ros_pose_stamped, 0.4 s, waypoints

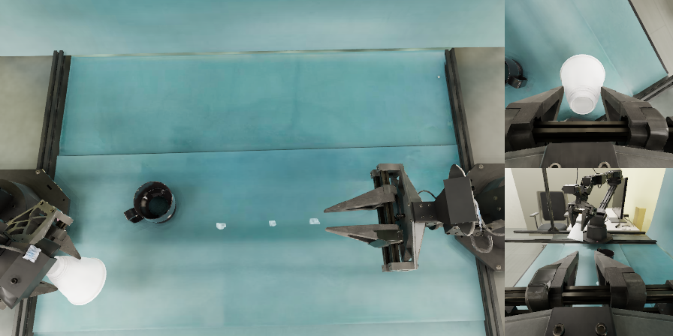R -42 -105 226, -3 100 5, 100 3 1, 23. L -103 312 141, -24 -33 -91, -84 54 3, 52. Camera -163 6 855, 30 1 -95, -1 -100 -1
right_pose: {position: {x: -0.0416, y: -0.1053, z: 0.2262}, orientation: {x: -0.477, y: -0.498, z: -0.507, w: 0.517}}
right_gripper: {position: 0.0225}
left_pose: {position: {x: -0.1034, y: 0.3124, z: 0.1405}, orientation: {x: 0.470, y: -0.858, z: 0.089, w: 0.190}}
left_gripper: {position: 0.0516}

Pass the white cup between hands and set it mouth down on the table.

right_pose: {position: {x: -0.0417, y: -0.1048, z: 0.2246}, orientation: {x: -0.476, y: -0.498, z: -0.507, w: 0.519}}
right_gripper: {position: 0.0237}
left_pose: {position: {x: -0.1067, y: 0.3418, z: 0.0941}, orientation: {x: 0.425, y: -0.905, z: 0.005, w: 0.021}}
left_gripper: {position: 0.0494}
